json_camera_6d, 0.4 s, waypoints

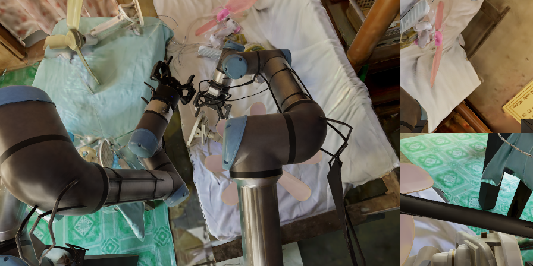R 26 -47 1136, -32 84 43, -89 -43 17, 88. L -59 -212 901, 31 -81 50, -72 -54 -43, 87. Camera 1030, -6 -38 -92
{"right": {"position": [0.026, -0.047, 1.136], "rotation": [-0.327, 0.327, -0.887, -0.889, -0.426, 0.170], "gripper": 0.088}, "left": {"position": [-0.059, -0.212, 0.901], "rotation": [-0.624, 0.227, 0.748, -0.719, -0.543, -0.435], "gripper": 0.087}}

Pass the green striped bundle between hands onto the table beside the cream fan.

{"right": {"position": [0.057, -0.158, 1.094], "rotation": [-0.555, 0.513, -0.655, -0.805, -0.529, 0.267], "gripper": 0.088}, "left": {"position": [-0.058, -0.212, 0.900], "rotation": [-0.624, 0.227, 0.747, -0.718, -0.543, -0.435], "gripper": 0.088}}
